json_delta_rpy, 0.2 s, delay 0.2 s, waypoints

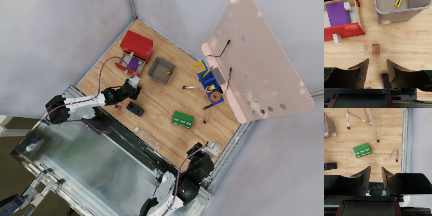R 221 -313 286, 74 1 -67, 1 -100 0, 34. L 294 196 78, 72 0 -70, 1 -100 2, 56. Camera 170 -107 1087, 13 8 -99, 60 -80 1

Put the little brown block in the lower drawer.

{"right": {"position": {"x": 0.0, "y": -0.1, "z": -0.3}, "rotation": {"roll": 0.0, "pitch": 0.2, "yaw": 0.1}}, "left": {"position": {"x": 3.9, "y": 6.2, "z": -13.1}, "rotation": {"roll": 1.0, "pitch": 0.8, "yaw": 2.1}, "grip": 0.61}}
